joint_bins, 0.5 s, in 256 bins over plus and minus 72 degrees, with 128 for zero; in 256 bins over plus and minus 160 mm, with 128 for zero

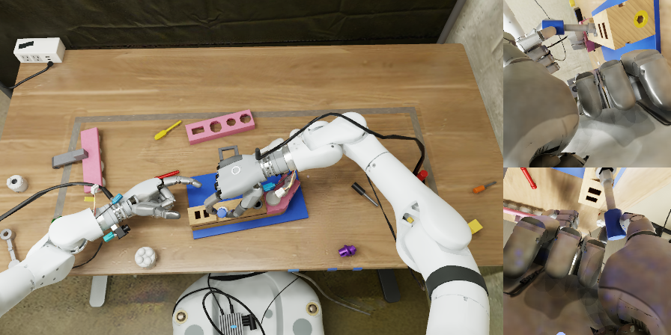R joints 0 -31 -67 -60 -41 75 2, 412 52 129, -23 30 -93, -27 -93 -24, 18, tips -60 -152 225, -59 -180 227, -31 -146 129, -10 -149 126, 9 -156 117. L joints 9 62 99 -75 -70 -45 -33, 436 133 130, -44 -90 -3, 80 -38 -46, 95, tips -64 112 217, -67 226 217, -20 149 122, 1 151 118, 20 157 110. Camera 107 0 1036, 42 -2 -91, -6 -100 0

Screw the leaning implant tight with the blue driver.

134 131 121 133 126 129 122 0 128 128 128 128 128 128 128 128 128 128 128 128 128 128 128 128 128 128 128 128 128 128 255 128 128 128 128 128 128 128 128 128 128 128 128 128 128 128
